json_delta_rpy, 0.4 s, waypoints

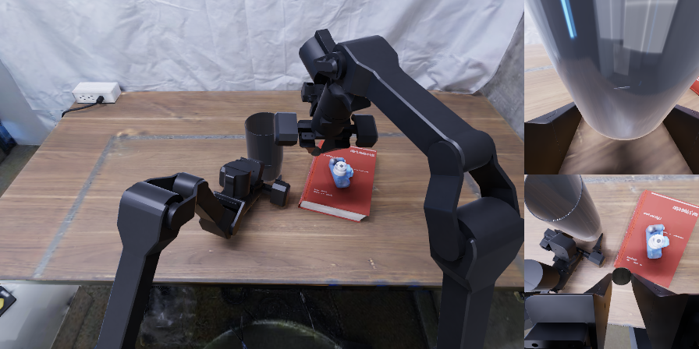R 414 -86 204, 32 10 -94, 6 -99 -8, 19. L 527 22 11, 88 -38 -30, -40 -92 -1, 78. Camera -67 12 638, 69 2 -73, 1 -100 -2

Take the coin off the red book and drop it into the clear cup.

{"right": {"position": {"x": 63.1, "y": 64.3, "z": 12.7}, "rotation": {"roll": -2.0, "pitch": -16.6, "yaw": 17.7}, "grip": 0.08}, "left": {"position": {"x": -0.6, "y": 0.7, "z": -2.5}, "rotation": {"roll": 0.1, "pitch": 0.4, "yaw": 0.1}, "grip": 0.70}}
